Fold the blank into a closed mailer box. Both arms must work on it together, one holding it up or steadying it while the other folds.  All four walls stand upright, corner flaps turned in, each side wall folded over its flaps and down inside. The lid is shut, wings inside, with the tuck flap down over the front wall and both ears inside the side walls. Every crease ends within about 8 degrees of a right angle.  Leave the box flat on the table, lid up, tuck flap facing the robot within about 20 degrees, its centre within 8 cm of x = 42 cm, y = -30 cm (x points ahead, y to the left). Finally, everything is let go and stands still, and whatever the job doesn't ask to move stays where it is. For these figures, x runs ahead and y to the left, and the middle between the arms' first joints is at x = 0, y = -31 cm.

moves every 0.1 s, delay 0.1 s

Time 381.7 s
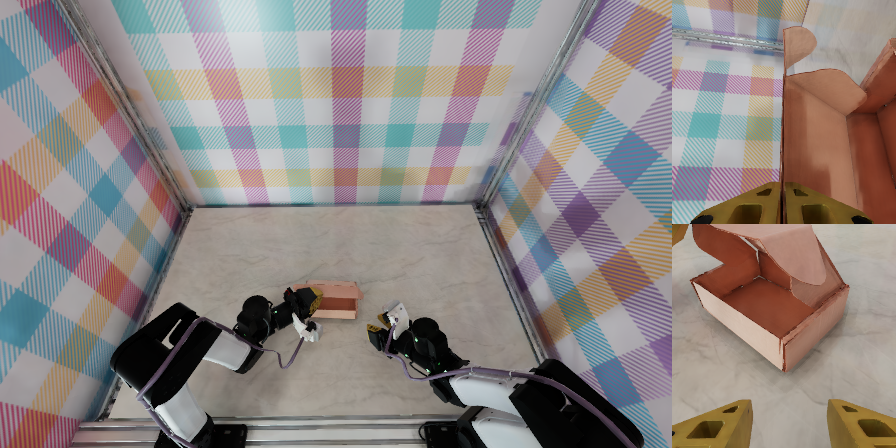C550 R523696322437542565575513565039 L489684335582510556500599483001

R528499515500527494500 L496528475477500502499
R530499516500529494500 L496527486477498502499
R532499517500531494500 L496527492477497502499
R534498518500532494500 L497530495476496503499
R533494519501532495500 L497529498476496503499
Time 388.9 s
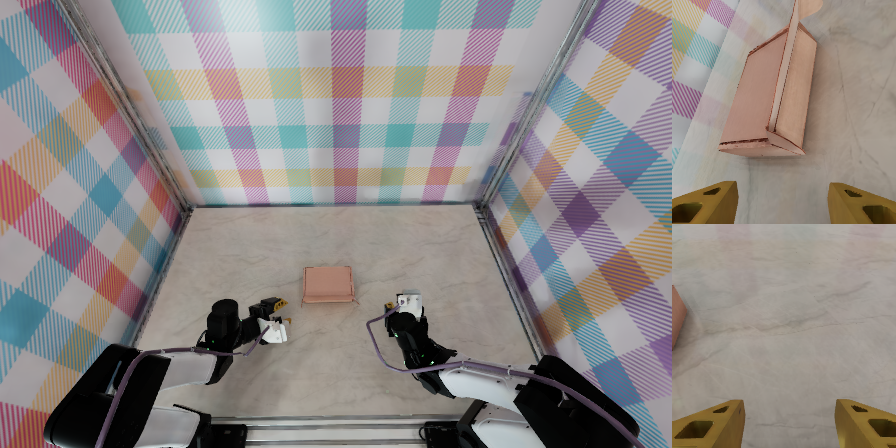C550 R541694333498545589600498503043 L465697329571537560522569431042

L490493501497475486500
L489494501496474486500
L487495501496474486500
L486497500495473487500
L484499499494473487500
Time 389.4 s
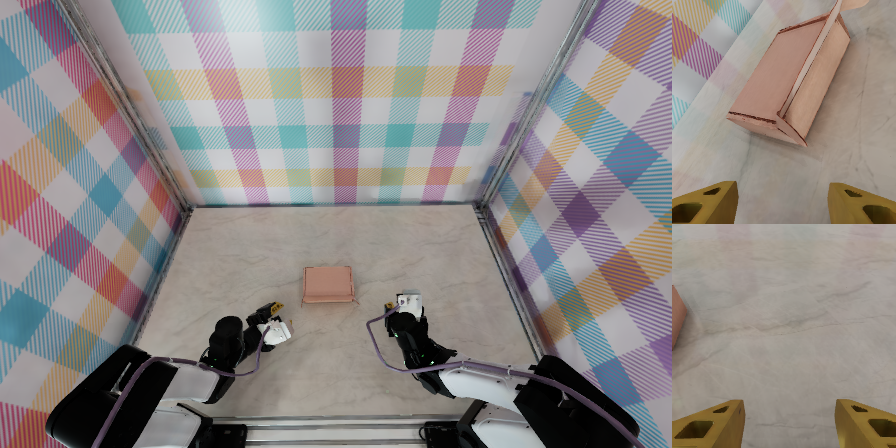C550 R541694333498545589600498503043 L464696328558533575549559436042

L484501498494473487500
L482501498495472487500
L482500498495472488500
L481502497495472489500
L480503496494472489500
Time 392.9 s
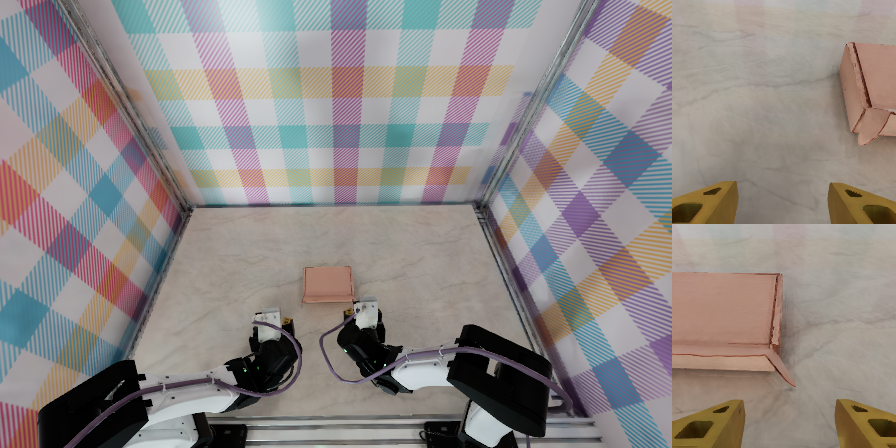C550 R513697330491543590600501509043 L457697324490546588599499512042

R506508497498502496500 L492499497501498506500
R506508498499502496500 L492499497501498506500
R506508498499502496500 L492499497501498506500
R506507498499502496500 L492499497501498506500
R506507498499502496500 L493500498500498506500
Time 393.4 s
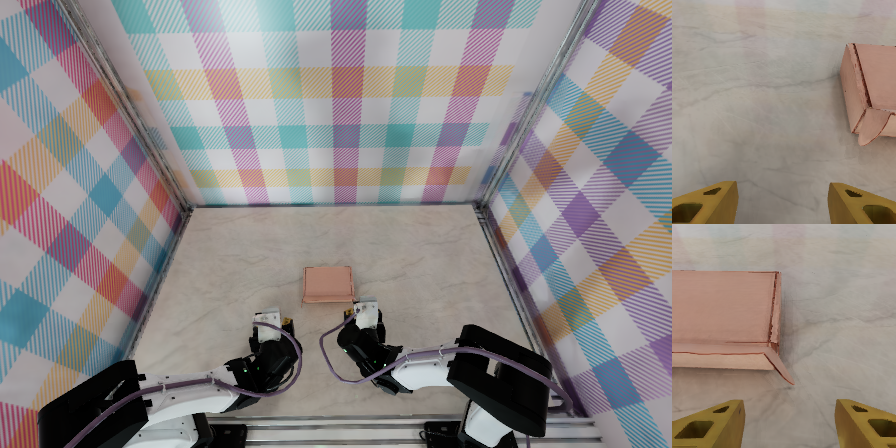C550 R514698330491543590600501509043 L457696324490545589599499512042

R506507498499502496500 L494500498500499505500
R506507498499502496500 L496500499500499503500
R506507498499502496500 L498500499
R505507498499502497500
R504506498
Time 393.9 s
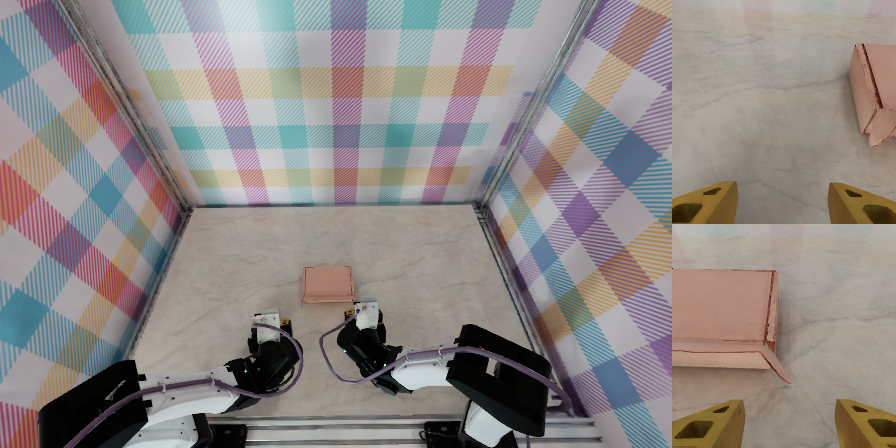C550 R514698330493544590600500508043 L456696324487544589599502514042

R502503499
R501502499
R501502499
hold
R501502500
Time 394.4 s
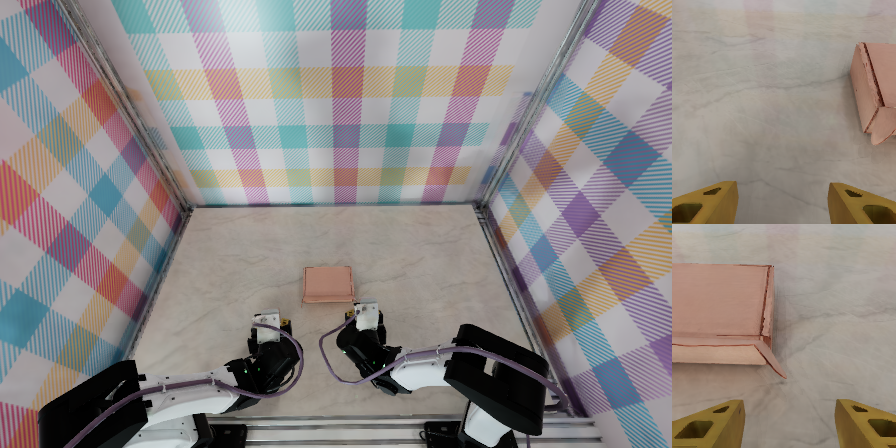C550 R515699330494544590600499507043 L456696324486544589599503514042

hold
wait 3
R498503502500502499500
R494506504500504498500
R488506507500504499500
R484506507500504501500
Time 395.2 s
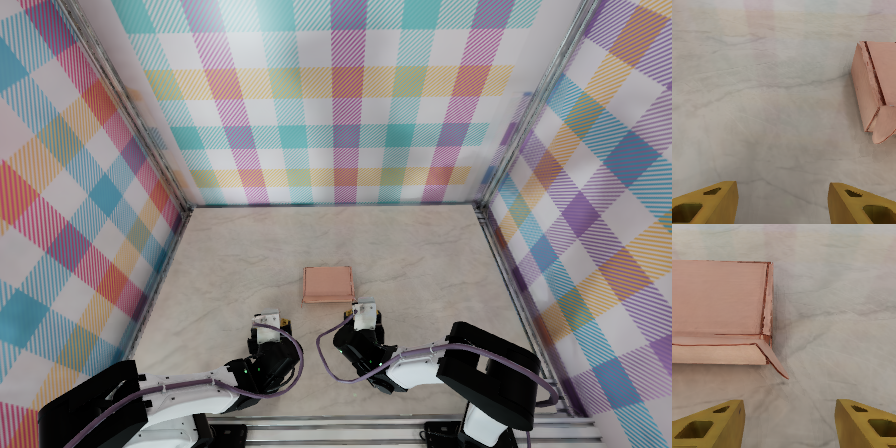C550 R513700331497544590600497505043 L455696324486544589599504514042

R488503512500503502500
R492502515500501503500
R498500513
R500500514
R498500514500499501500
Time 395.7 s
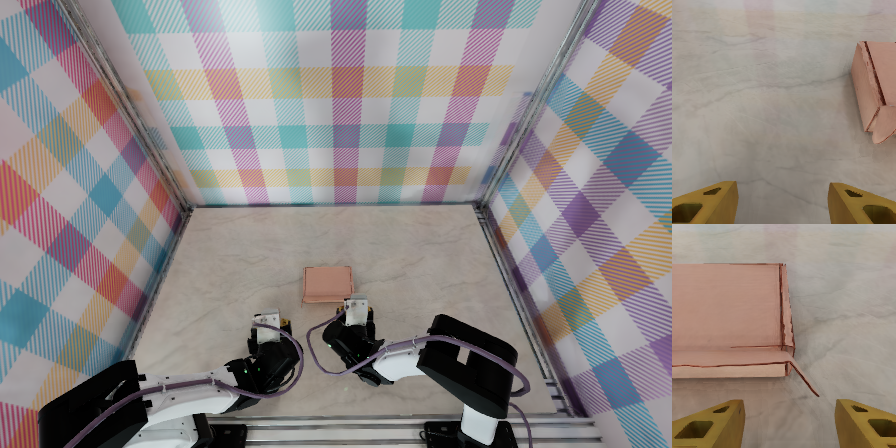C550 R510702335499544590600498502043 L455696324486544589599504514042

R496499514
R495500513
R495499511500497501500
R494499508500497500480
R492499505500497500480
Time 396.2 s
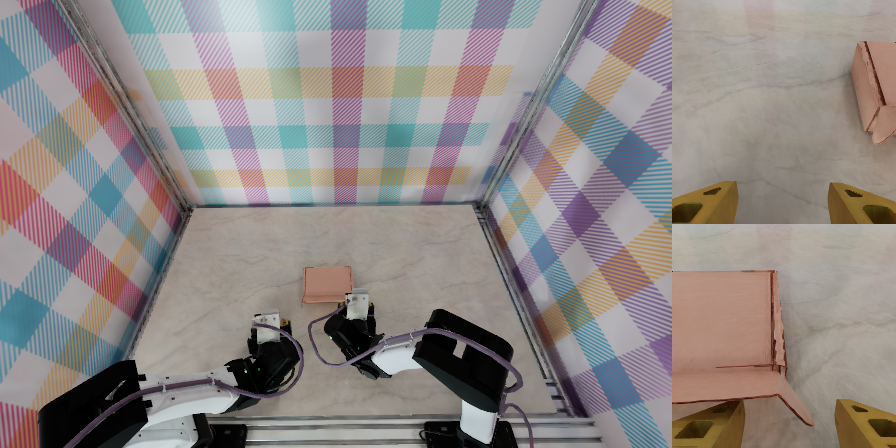C550 R511703338501544590600498500040 L455696324486544589599504514042

R490498504500497500477
R489499503500497500487
R492500503499498500493
R496501502
R498502500
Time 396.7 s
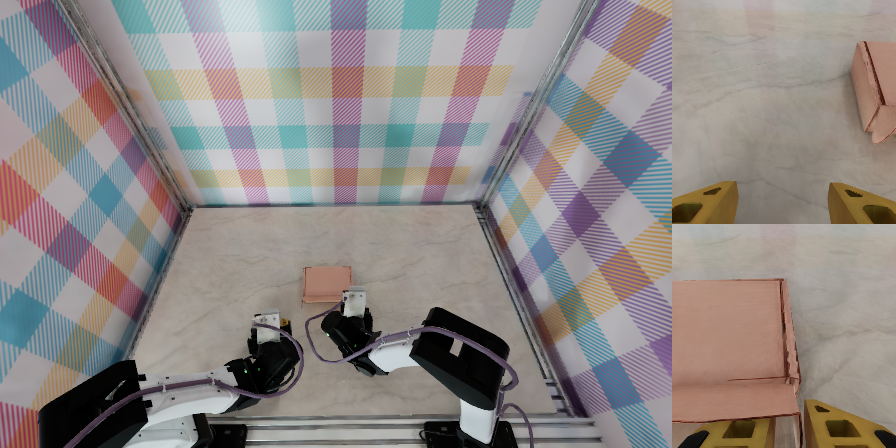C550 R508702340501544590600499500012 L455696324486544589599504514042

R498502500
R498502500
R498502500
R498502500
R498502500
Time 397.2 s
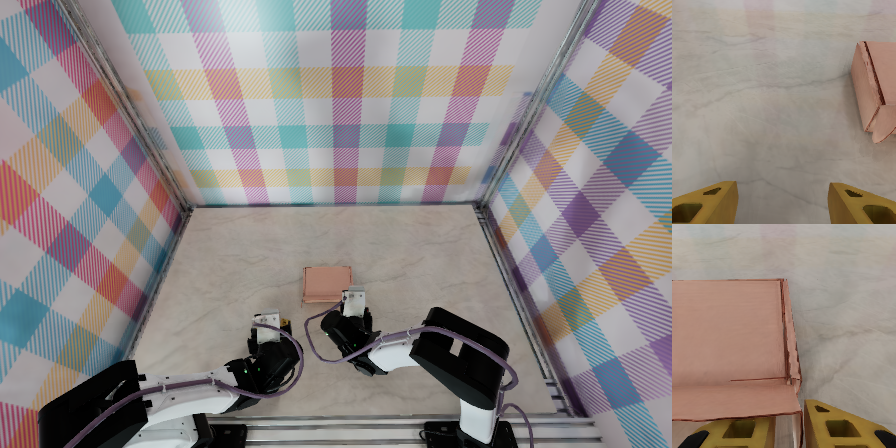C550 R508702340501544590600499500012 L455696324486544589599504514042

R498502500
R498502500
R498502500
R498502500
R499501500
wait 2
R500500500500499499493
R500500500500499499493
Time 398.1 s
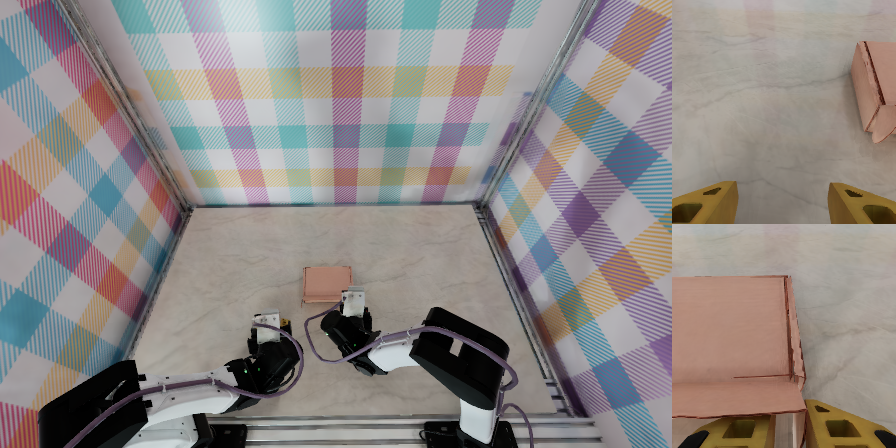C550 R508702340500545589600499501012 L455696324486544589599504514042

hold
hold
hold
hold
hold
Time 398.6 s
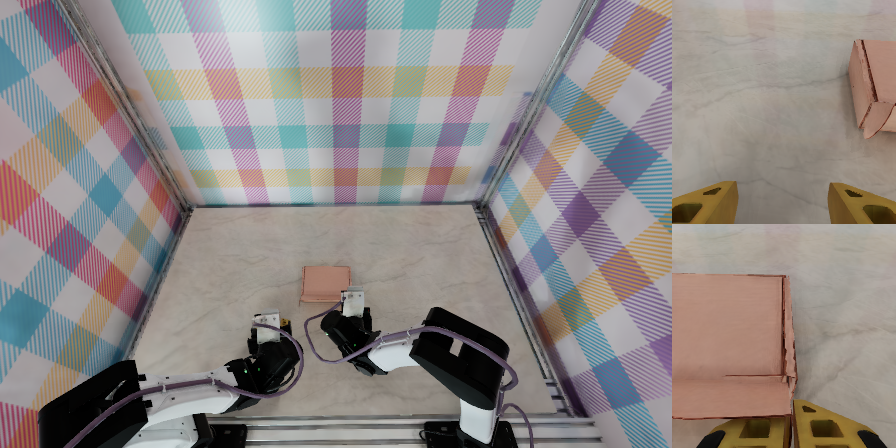C550 R508702340499545589600498502001 L455696324486544589599504514042

hold
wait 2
R500500500501500501507
R500500500501500501507
R500500500501500501506
hold
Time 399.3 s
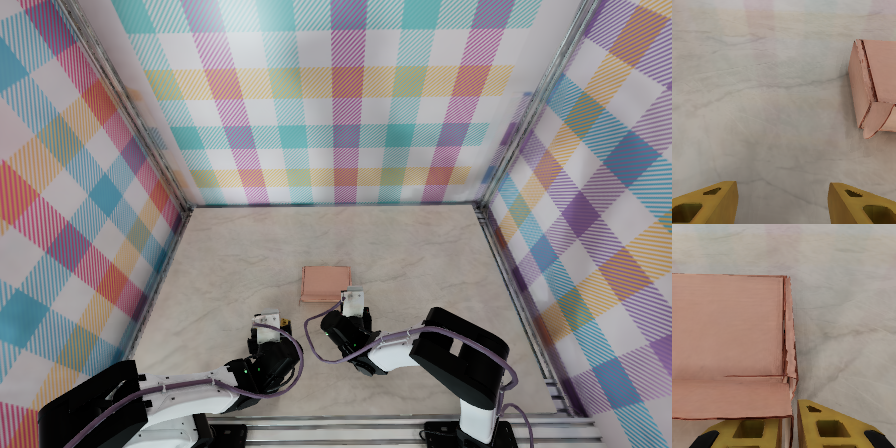C550 R508702340499545589600498502006 L455696324486544589599504514042

hold
hold
R504503499499501499515
R506504498499501497515
R507501490499501496508
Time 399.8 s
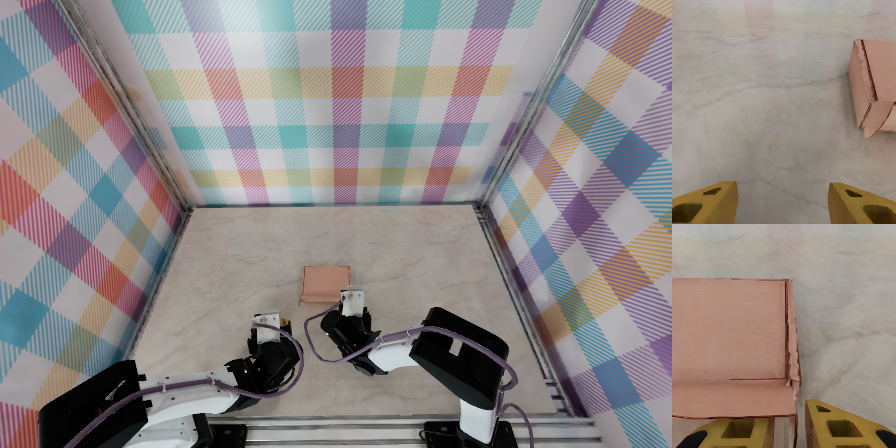C550 R507702340499544590600499502017 L455696324486544589599504514042

R508498482498501495500
R510495479498502495500
R508491483500503496500
R505481483502503502500
R502475479503503505500
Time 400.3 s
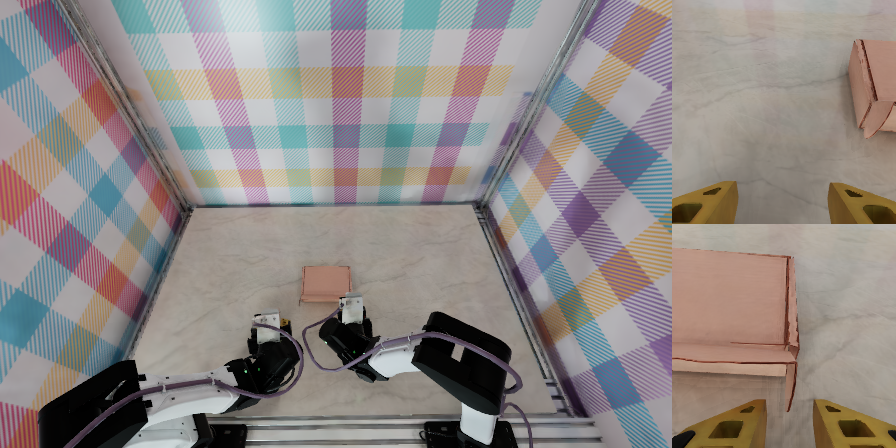C550 R508703335499547588600494505021 L455696324486544589599504514042

R502477482503503505500
R504482489503504504500
R509490496502505501500
R510493498501505500500
R509493498501504500500
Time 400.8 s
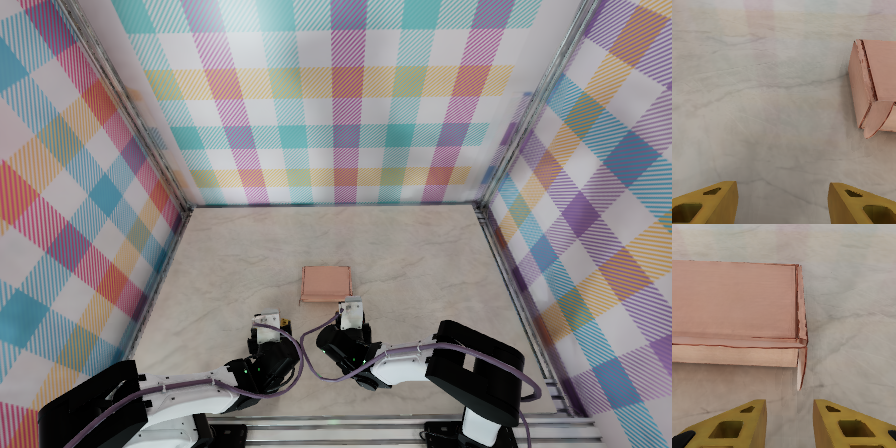C550 R506699331496545589600498505021 L455696324486544589599504514042

R508492498501504500500
R508492498502504500500
R508491498502504501500
R507491499502504501500
R507491498502504501500
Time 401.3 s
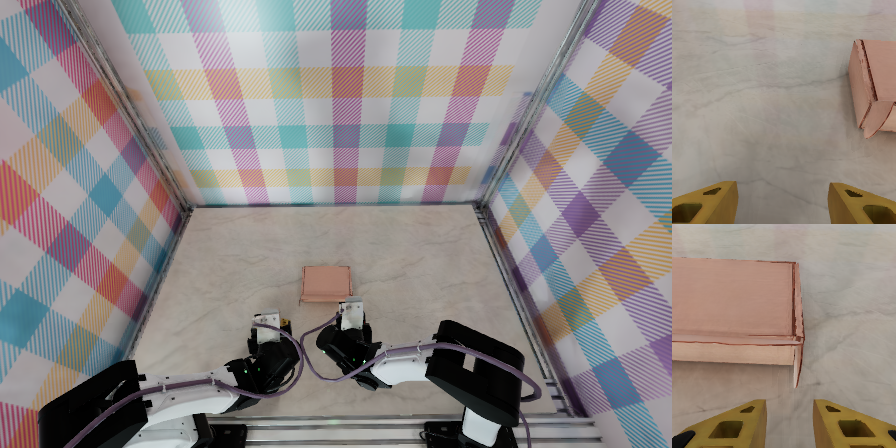C550 R506700330497546589600497505021 L455696324486544589599504514042

R507491498502503501500
R507491498502503501500
R507491498502503501500
R506490499502503501500
R505490499502503501500
R505491499502503501500
R505492499501503501500
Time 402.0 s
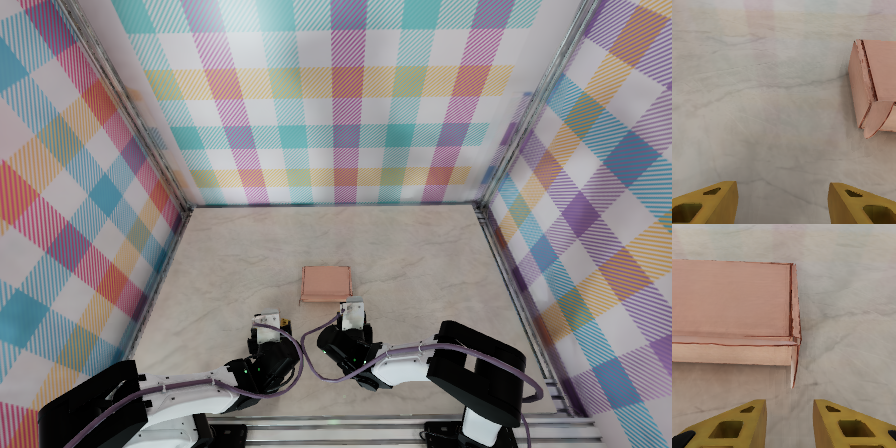C550 R507699330497545589600497504021 L455696324486544589599504514042

R505493499501503501500
R504493499
R504492499
R504492499
R504492499
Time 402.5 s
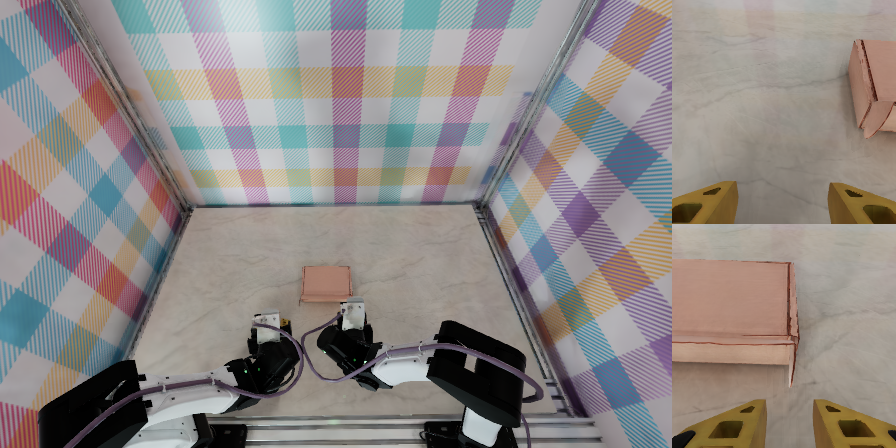C550 R507699330498546589600498504021 L455696324486544589599504514042

R504492499
R504492499
R503493499
R502495499
R502495499
R501496499
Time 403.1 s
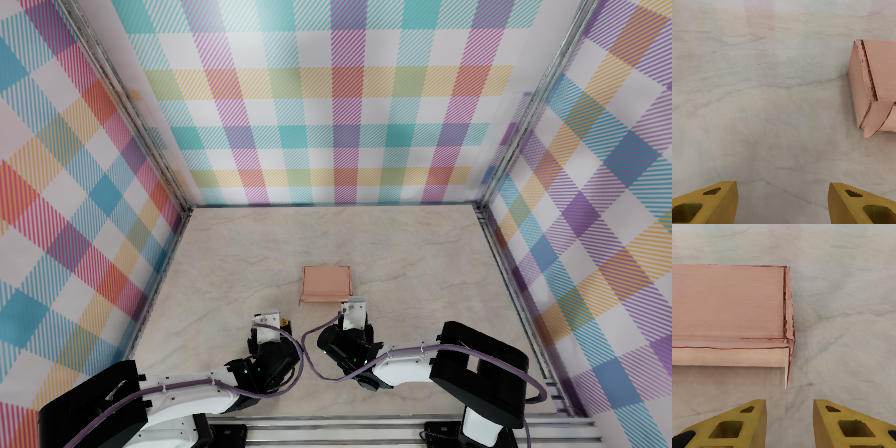C550 R508698330499545589600498503021 L455696324486544589599504514042

R501496500
R500496500
R500496500
R508491501496494500478
R517486502490488501478
R521483504485481501492
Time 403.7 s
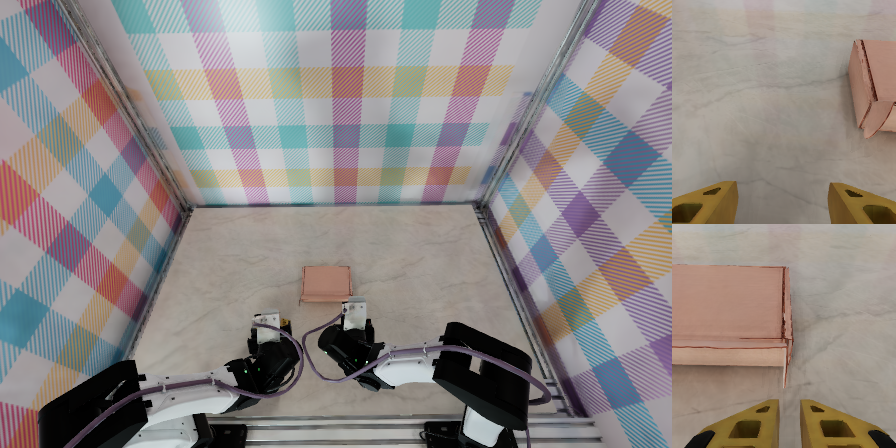C550 R509697330497546589600499504004 L455696324486544589599504514042

R520485507482477500500
R509494509480473497500
R500503509478469496500
R490505512478469496500 L501499501500500499500
R480497517479469500500 L503498502501500498500
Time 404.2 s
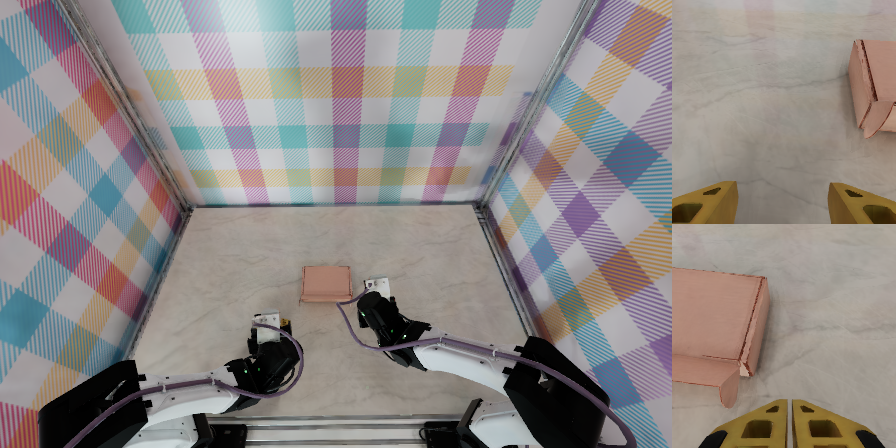C550 R520691337482562576598504520000 L455696324486544589599504514042

R472494519482470502500 L517500508501503497500
R472501518483473501500 L531502513501505496500
R476508508485477500500 L533504514501506497500
R473509506485478500500 L538509514499508499500
R469507509485478501500 L540512515498509500500
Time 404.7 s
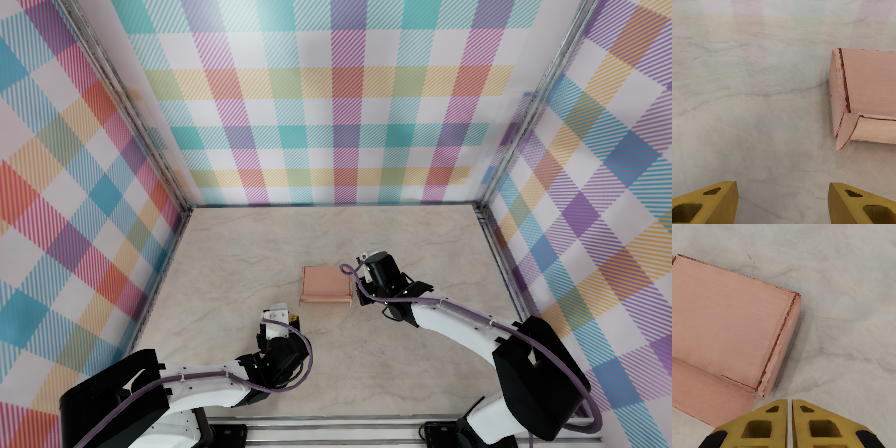C550 R515688347466575557591510541000 L462696327488543590599502512042

R474504508488482501500 L533512511498508500500
R473505507488482502500 L521510505498506500500
R472507504486481502500 L509509499498504501500
R467509508485479503500 L505509499497503501500
R468510507486480503500 L505509499497503501500
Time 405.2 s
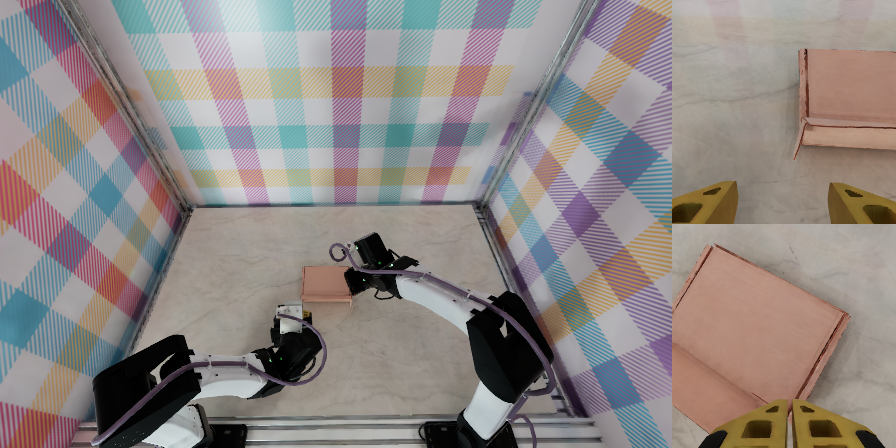C550 R507688351459581542584516553000 L469697330492542590600503508042

R474511502487482503500 L505509499497503501500
R482509497489486503500 L504509499497503501500
R488510498492488503500 L504509499497503501500
R491511500493490503500 L504509499497503501500
R491512504495491503500 L504509499497503501500
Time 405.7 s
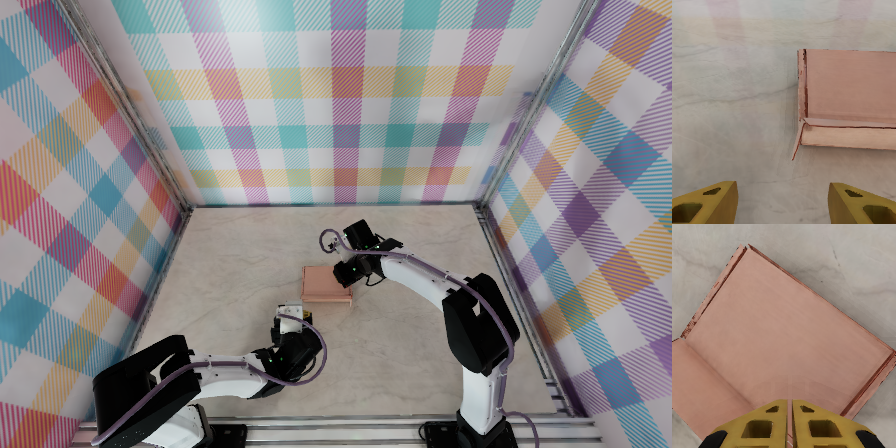C550 R499691355453584525574523563000 L469697330492542590600503508042

R491511506496491503500 L504509499497503501500
R491510505496491503500 L504508499498503501500
R490509505496491503500 L503506500
R490510505496492503500 L502503500
R492509503496493503500
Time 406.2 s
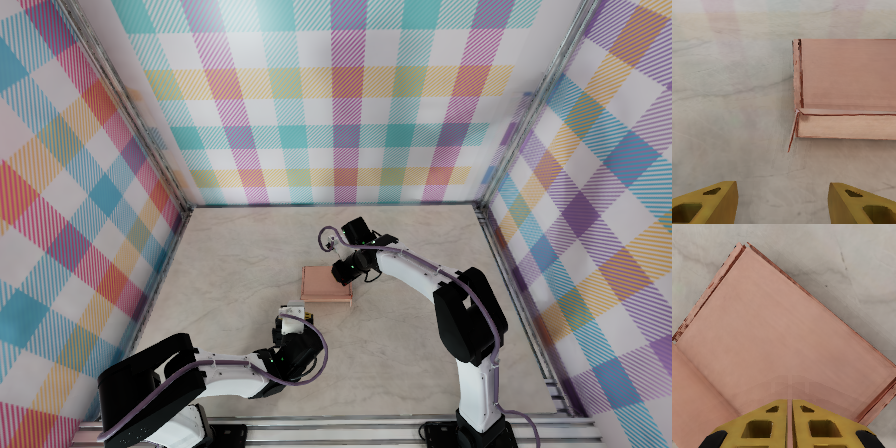C550 R498693357452585521571524566000 L470699330493544589600504505042

R493508501497494503500
R494505500497495504500 L500502500
R494504501497495504500 L500502500
R494504501497495504500 L499502500
R495504501497495504500
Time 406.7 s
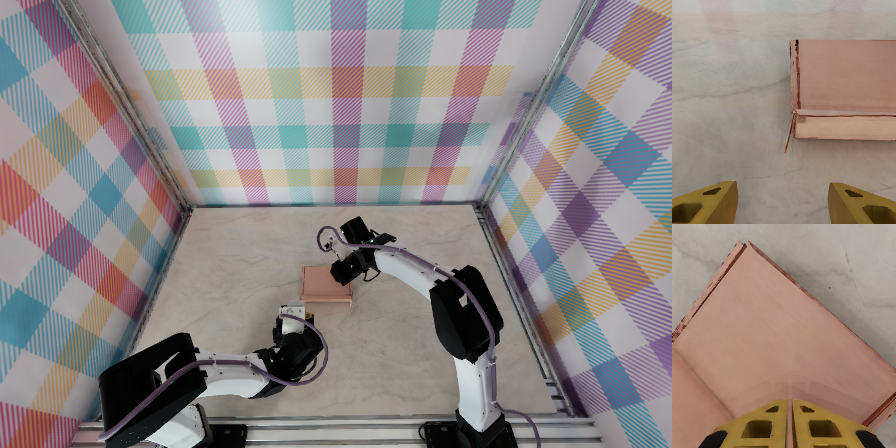C550 R497695358452585520570524568000 L471699330494544590600504505042

R495504501497496504500
R495504501497496504500 L499502499
R495504501497496503500 L499502499
R494504500497496504500 L499502499
R494505500497496503500 L499502499
R494504501497496504500 L499502499
R494504501497496504500 L499502499
R494504501497496504500 L499501499
R494504501497496504500
R494504501497496504500
R495504500497496503500
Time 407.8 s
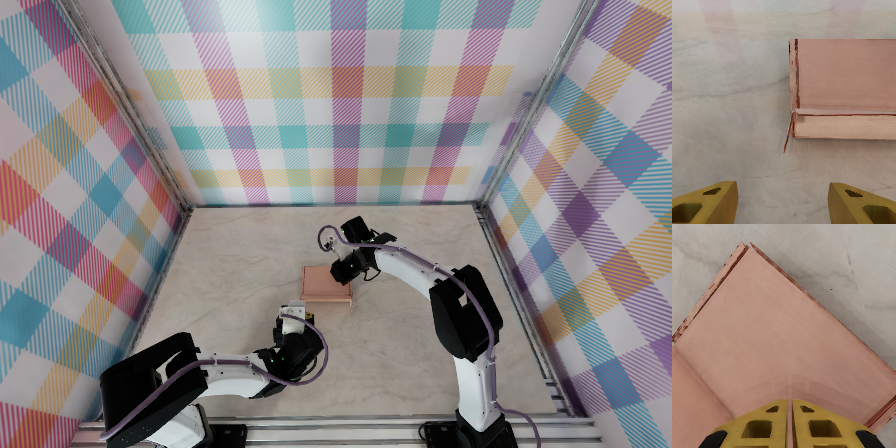C550 R497695358451585518569525568000 L471699330494544590600504505042

R497503499498497502500
R498501498
R498499499
R499499499
hold
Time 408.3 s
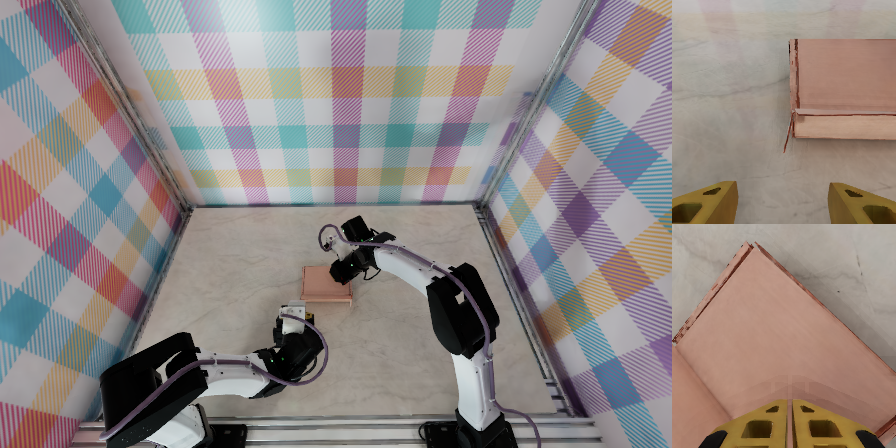C550 R496696358449584516567528569000 L471699330494544590600504505042

hold
L502504508500501498500
L505507515501502496500
L505507515500502496500
L501504518500501498500
L500500519500501499500
L500500519
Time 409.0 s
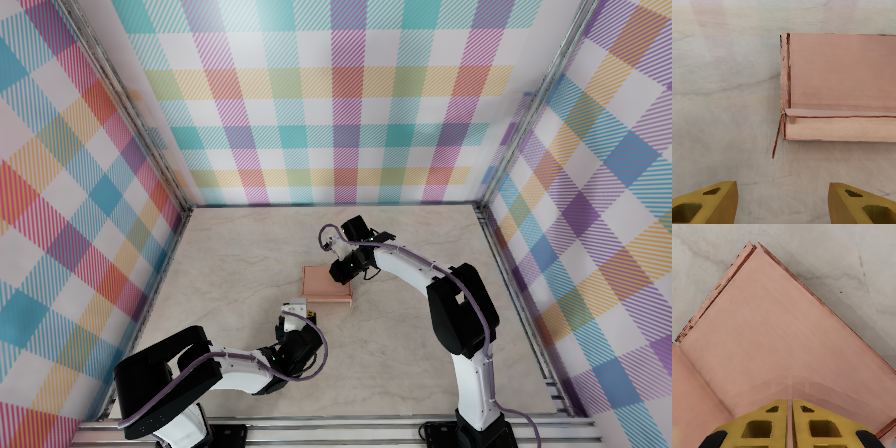C550 R496695358448584515566528570000 L472702332497545589600501503042

L501499518501500501500
L504495518
L504494519
L502494519
L501495517
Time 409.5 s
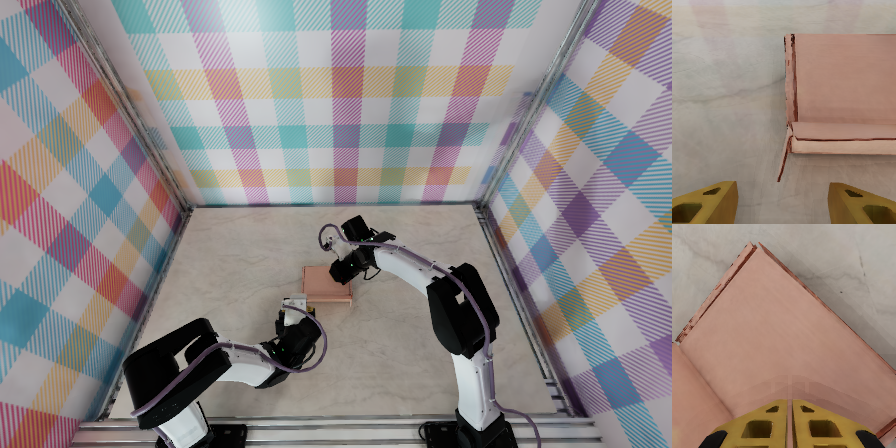C550 R496695358448584515566528570000 L471704337496546589600503503042

L501495514501500500500
L502494511501499501500
L502494510501499500481
L501496508501499501481
L500498507500499501477
